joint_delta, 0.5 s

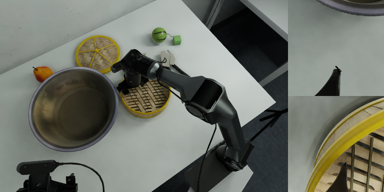R joints 19 130 -107 1 71 20, 427 -137 46, 0 1 -100, 1 -100 -1, 66. L joints -14 65 -53 0 60 15, 248 233 182, 34 -9 -93, -48 -87 -9, 77. Camera 144 1 783, 29 -20 -94, -54 -84 1

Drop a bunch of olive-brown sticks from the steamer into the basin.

R499502520501474502501 L500500500500500500501
